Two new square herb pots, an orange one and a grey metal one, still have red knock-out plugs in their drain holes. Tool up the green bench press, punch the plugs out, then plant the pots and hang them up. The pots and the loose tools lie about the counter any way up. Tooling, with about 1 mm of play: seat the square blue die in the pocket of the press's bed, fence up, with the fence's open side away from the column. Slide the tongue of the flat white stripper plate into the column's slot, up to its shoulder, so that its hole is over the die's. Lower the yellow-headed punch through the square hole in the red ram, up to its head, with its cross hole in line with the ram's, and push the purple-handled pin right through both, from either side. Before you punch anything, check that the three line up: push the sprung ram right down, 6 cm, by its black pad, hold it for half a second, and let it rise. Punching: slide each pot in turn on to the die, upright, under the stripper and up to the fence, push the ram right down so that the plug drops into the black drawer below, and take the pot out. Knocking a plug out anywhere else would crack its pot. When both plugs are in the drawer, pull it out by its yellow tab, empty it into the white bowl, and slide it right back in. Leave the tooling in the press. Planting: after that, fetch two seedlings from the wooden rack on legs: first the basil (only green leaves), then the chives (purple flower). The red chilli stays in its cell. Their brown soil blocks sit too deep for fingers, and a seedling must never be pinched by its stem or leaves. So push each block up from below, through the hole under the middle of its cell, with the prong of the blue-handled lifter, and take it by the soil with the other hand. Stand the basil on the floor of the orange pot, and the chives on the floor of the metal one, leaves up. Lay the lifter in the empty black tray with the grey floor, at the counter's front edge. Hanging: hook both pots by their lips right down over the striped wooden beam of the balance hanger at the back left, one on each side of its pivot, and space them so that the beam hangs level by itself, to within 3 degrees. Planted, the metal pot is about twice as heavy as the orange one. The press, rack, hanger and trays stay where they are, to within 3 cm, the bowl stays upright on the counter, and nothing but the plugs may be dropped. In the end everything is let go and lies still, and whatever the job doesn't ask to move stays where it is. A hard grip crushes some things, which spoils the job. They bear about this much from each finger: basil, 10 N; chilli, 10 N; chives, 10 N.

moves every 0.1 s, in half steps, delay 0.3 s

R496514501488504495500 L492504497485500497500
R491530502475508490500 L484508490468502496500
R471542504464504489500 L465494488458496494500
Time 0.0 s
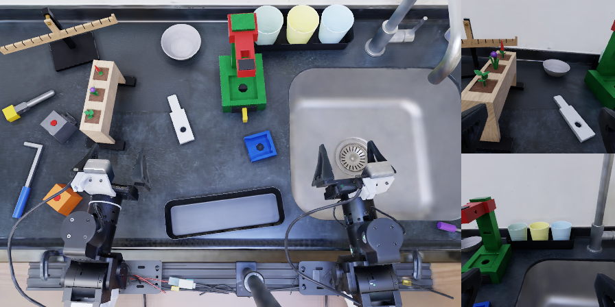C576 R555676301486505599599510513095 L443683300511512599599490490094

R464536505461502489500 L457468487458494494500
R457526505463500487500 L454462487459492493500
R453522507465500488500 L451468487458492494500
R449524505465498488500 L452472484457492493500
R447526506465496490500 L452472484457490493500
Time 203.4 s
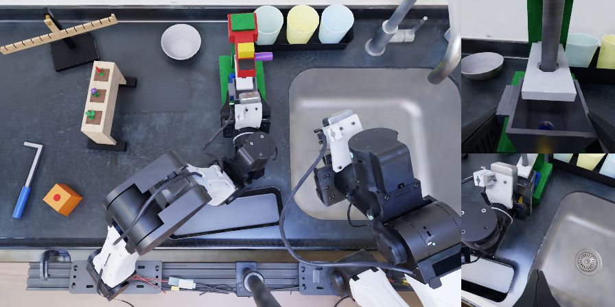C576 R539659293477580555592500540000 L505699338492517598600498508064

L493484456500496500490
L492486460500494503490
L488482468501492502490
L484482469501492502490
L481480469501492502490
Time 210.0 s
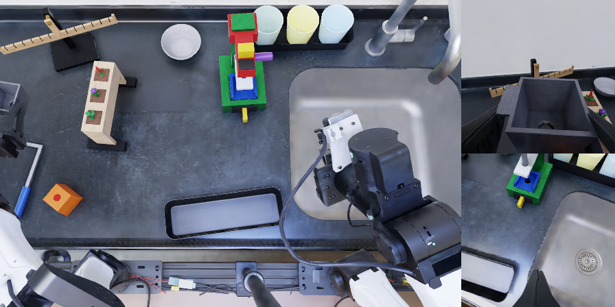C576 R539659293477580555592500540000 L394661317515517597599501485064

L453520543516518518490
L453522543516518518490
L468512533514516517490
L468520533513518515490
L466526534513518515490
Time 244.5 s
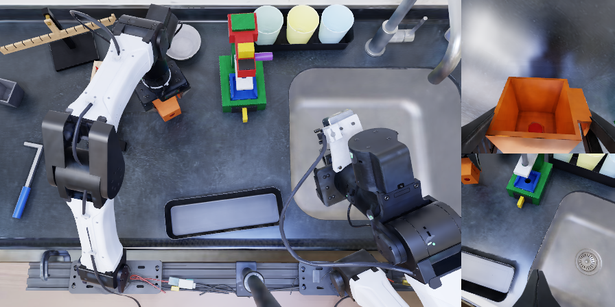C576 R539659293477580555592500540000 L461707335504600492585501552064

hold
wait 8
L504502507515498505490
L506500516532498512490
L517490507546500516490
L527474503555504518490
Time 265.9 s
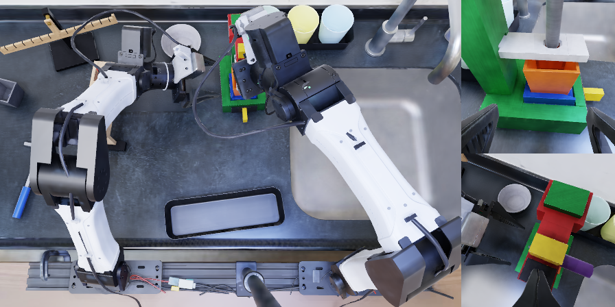C576 R507664339472577558590501543000 L491699346592537512512503401075

L520482496495506491500
L517482496493506492500
L516484494493506492500
L516484491492506494500
L516482491492506494500
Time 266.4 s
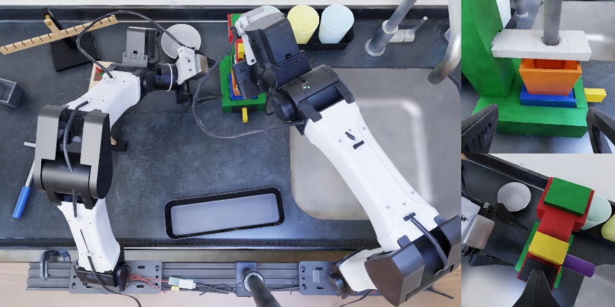C576 R507664339472577557590501543000 L493701346592537512511503401075

L515482493492506494500
L509488489492504494500
L502498490492502497500
L499504490492500499500
L499506493
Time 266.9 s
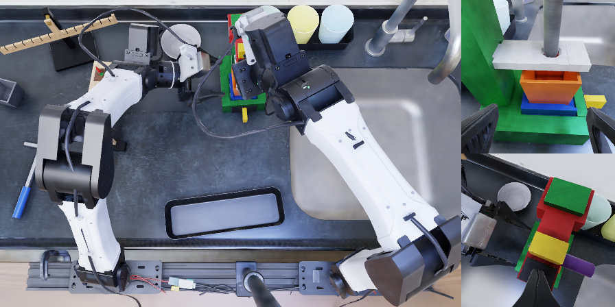C576 R507664339472577557590501543000 L494698346593535510509504401075

L499504496
L499504498
hold
hold
R497500505
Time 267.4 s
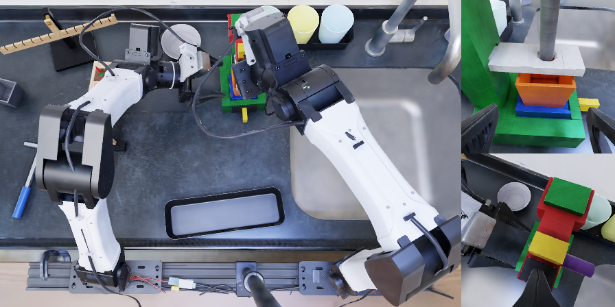C576 R507664339472577557590501543000 L495698345594534508509500400075

R494502511504500502500
R494508511
R494516511506500500500
R495524510
R495526510
R495532507
R500548500
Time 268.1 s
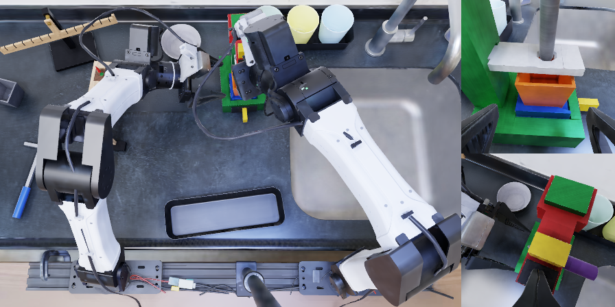C576 R507667340472577558590500543000 L495698345594534508509499400075

R503564492493500495500
R505572490491500492500
R508576485486500491500
R510578481485500489500
R518594466473500484500
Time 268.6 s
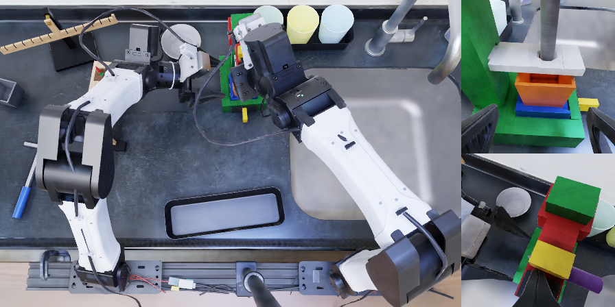C576 R506670342470573562590501543000 L495698345594534508509499400075

R526608448462498477500
R533622434454498474500
R541642422447498469500
R539636423448498471500
R539626426449498472500
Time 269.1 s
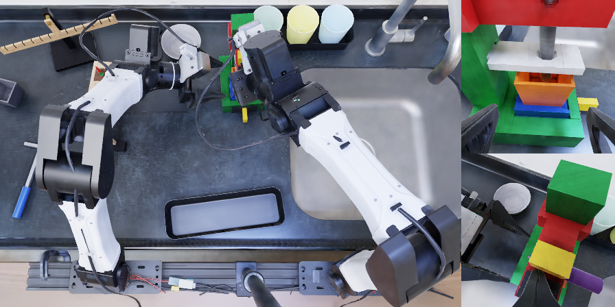C576 R506675342470573562590500543000 L495698345594534508509499400075

R546640415444500469500
R546632415445500471500
R544626417447500472500
R543620418447500472500
R543620418447500472500
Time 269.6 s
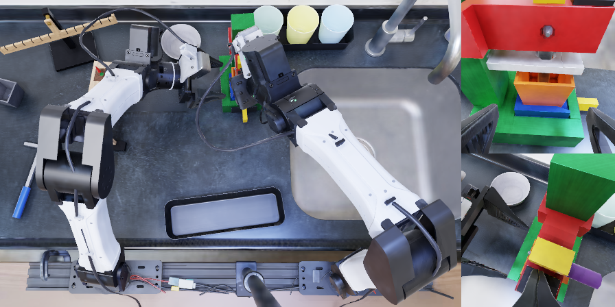C576 R506680341471575559590500544000 L495698345594534508509499400075

R543620418447500472500
R543620418447500472500
R544620419447500472500
R543620418447500472500
R543620418447500472500
R544620419448500471500
R544620419447500472500
R543620418447500472500
R543620418447500472500
R500500500500500500500
hold
R500506497
R505514490495500497500
R506516489493500495500
R506516489492500497500
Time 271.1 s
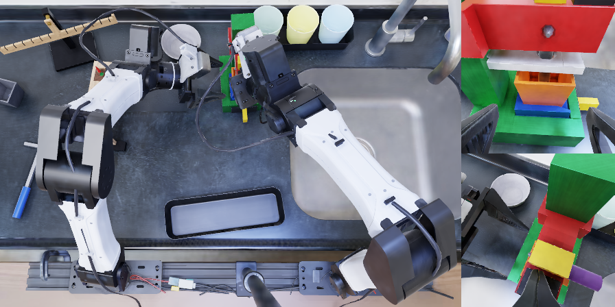C576 R506679341471575560590500544000 L495699345594534508509499400075

R506516489492500497500
R506516489493500495500
R506516489493500495500
R506516489493500495500
R506516489493500495500
R506514489493500495500
R505512490495500497500
R503512492495500497500
R503512492495500497500
R503512492495500497500
R505512493495500497500
R505510493495500497500
R505510493
R505510493
R505510493
R503510495
R502508496
R502506496
R500506497
R500506497
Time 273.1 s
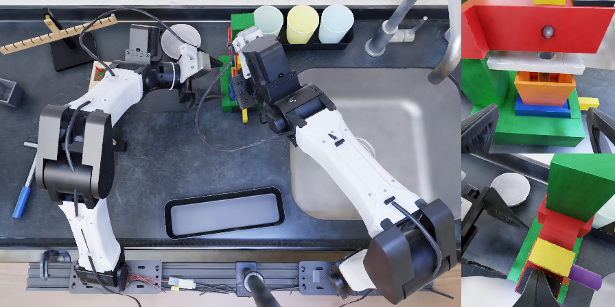C576 R506679341471575559590500544000 L495699345594534508509499400075

R506516489492502497500
R514528480485502492500
R515534474481502490500
R516538473478504490500
R521564460471504485500
R526588448466502482500
R530602443462502480500
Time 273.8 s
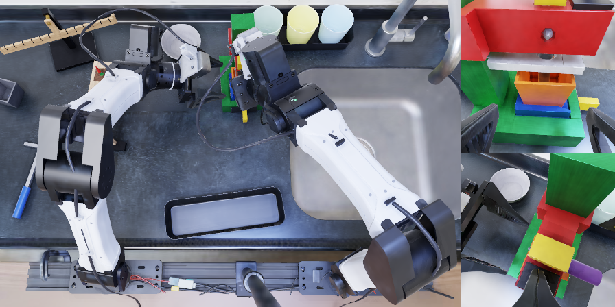C576 R507680340472577557590500544000 L495699345594534508509499400075

R536622432453502477500
R541642419446500475500
R539628423451500477500
R536618426455500478500
R536618426455502478500
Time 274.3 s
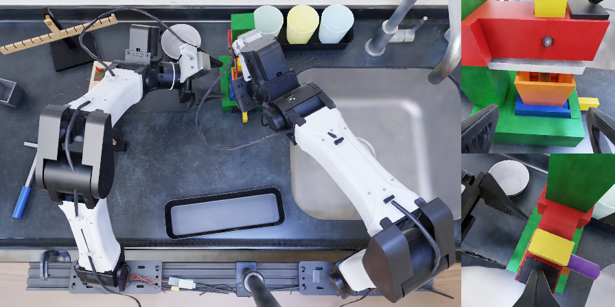C576 R507682339474579555590499544000 L495699345594534508509499400075

R539618426455502478500
R536618426455502478500
R536618426455502478500
R536618426455502478500
R536618426455500478500
R536618426455500478500
R536618426455502478500
R536618426455502478500
R536618426455500478500
R536618426455500478500
R500500500500500500500
hold
R502508496
R502510496
R502510496
R502510496
R502510496
R502510496
R502510496
R502510496
R502510496
R502510496
R502510496
R502510496
R502510496
R502510496
R502510496
R502510496
R502510496
R503490495498502501500
R505468493501502502500
R505454493503504503500
R503440497505504506500
R503422500508504506500
R498396513515504511500
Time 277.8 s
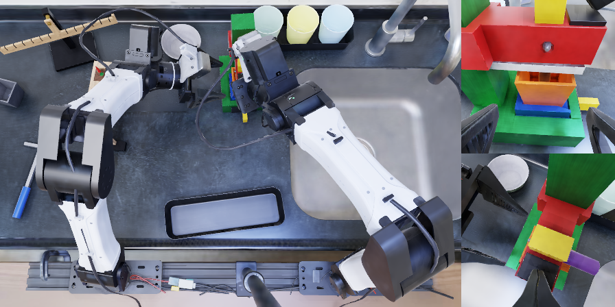C576 R508682338475581553590499544000 L495699345594534508509499400075

R488358535526504517500
R478362548534504521500
R480362547535502522500
R492364531532496522500
R500346518535488525500
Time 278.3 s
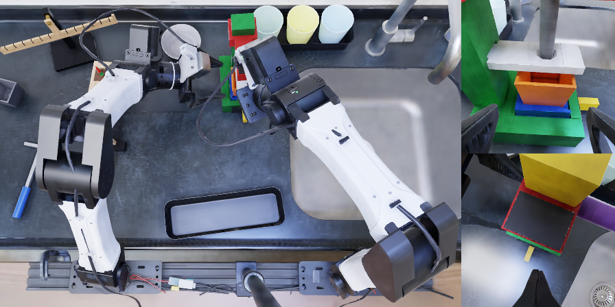C576 R511680331482589542590498544000 L495699345594534508509499400075

R493356525539488527500
R509374511538486528500
R521394500536486527500
R530412492532486525500
R537424484531484523500
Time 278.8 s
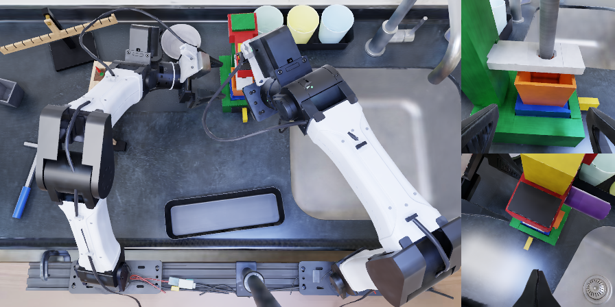C576 R515672327481590539588498547000 L495699345594534508509499400075

R534426484532482522500
R535428483532482522500
R535426483535480522500
R537426481535480522500
R535430480534478521500
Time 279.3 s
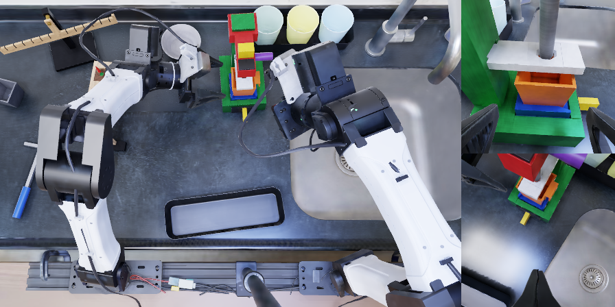C576 R526670317476590535585502552000 L495699345594534508509499400075

R535432480535478520500
R537436479535476520500
R535438480536476517500
R538440486539478514500
R534442494540482513500
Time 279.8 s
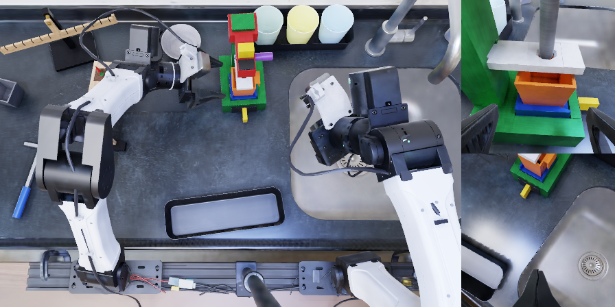C576 R539669305470590532582507557000 L495699345594534508509499400075

R534446502540484510500
R526446512542486509500
R520452523542488506500
R516454528542492503500
R515456532543494500500
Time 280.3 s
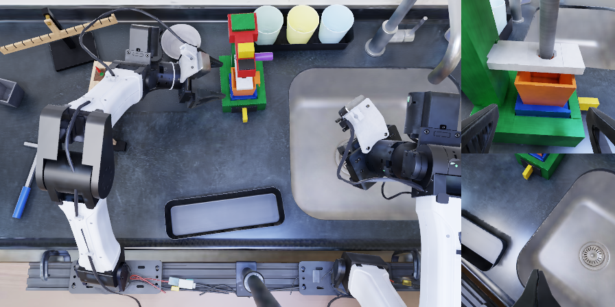C576 R552668296464588531579511561000 L495699345594534508509499400075

R516454537543496500500
R516454539541498499500
R516454539543498497500
R516456539543498497500
R518456540543498497500
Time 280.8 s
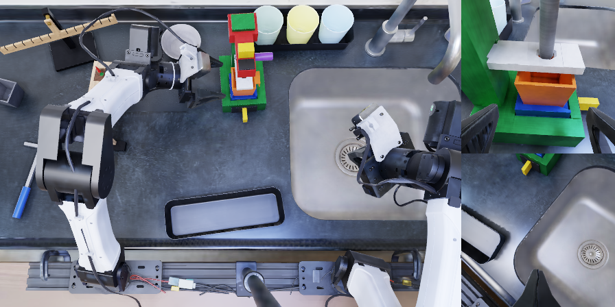C576 R555668294462587532578512561000 L495699345594534508509499400075

R513454542540498497500
R507454544540498497500
R503454543540496497500
R504454544540496497500
R504452544540498497500
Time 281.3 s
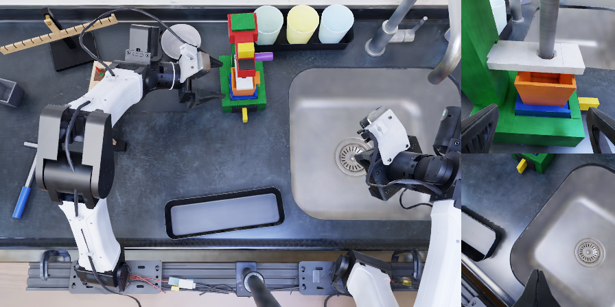C576 R558669293463587533579511560000 L495699345594534508509499400075

R504452544540498497500
R505456543536498495500
R508464543530498495500
R511474543526500493500
R513478542523500493500
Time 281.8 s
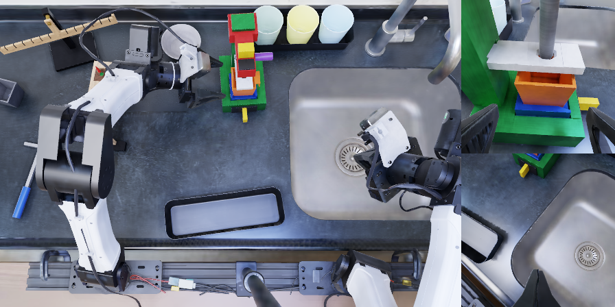C576 R557667293461585536578510561000 L495699345594534508509499400075

R512480535520500493500
R509484526515500495500
R507488518510500496500
R505490512506500498500
R502494506
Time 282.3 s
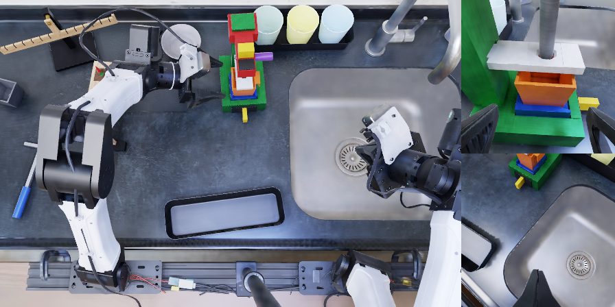C576 R557665296461582543578504563000 L495699345594534508509499400075

hold
hold
hold
hold
L510510502
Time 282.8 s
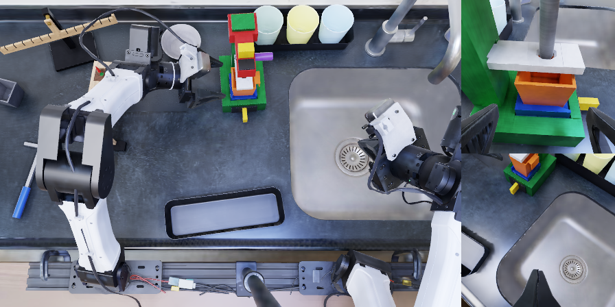C576 R558663298463580547578500563000 L495699345594534508509499400075

L520520504501496502500
L531520505502498499500
L541520504
L545512509
L540506510
L535506507497498500500
L528508505
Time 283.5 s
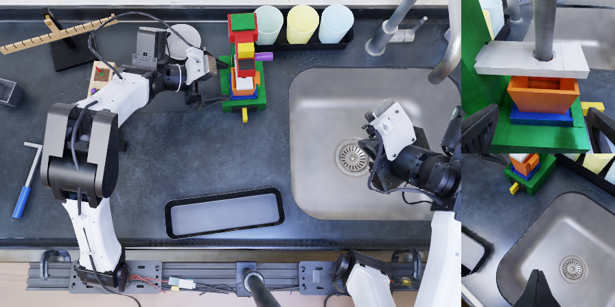C576 R558663298463580547578500563000 L499701345594534508508501400075

L518510506
L511508506
L507506505
L505506503
L505506503
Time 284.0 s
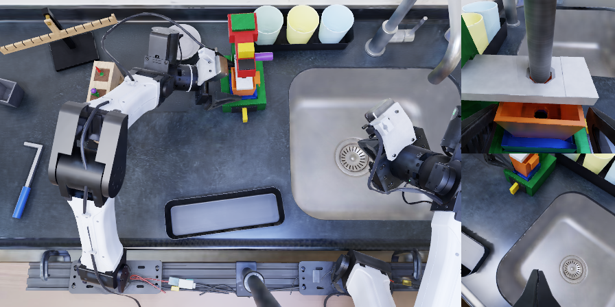C576 R558663298463580547578500563000 L504701345594533508508501400075

L504506502
L503506500
hold
L500500500500502500460
L500500500500502500460
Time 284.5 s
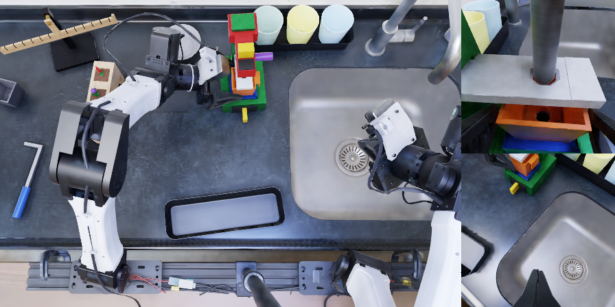C576 R558663298463580547578500563000 L505702345594533508509500400075

L502500499500502500460
L502500499500502500460
L500500500500502500460
L500500500500502500460
L502482499506500498490
